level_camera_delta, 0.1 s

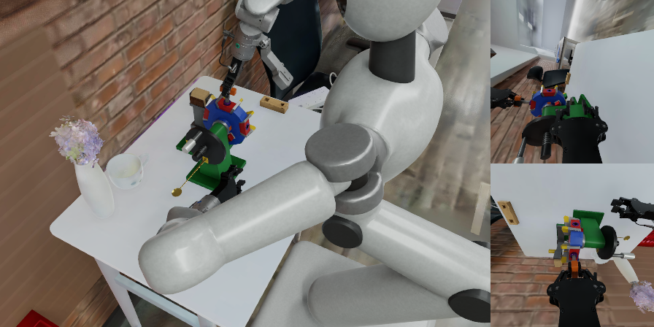R -50 721 934, -28 95 12, -36 2 -93, 14. L -21 887 767, 47 23 85, 17 92 -35, 31. Camera 983, 0 73 68, 100 0 0

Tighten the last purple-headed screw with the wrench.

R500501499499518500486 L500500500500500500501
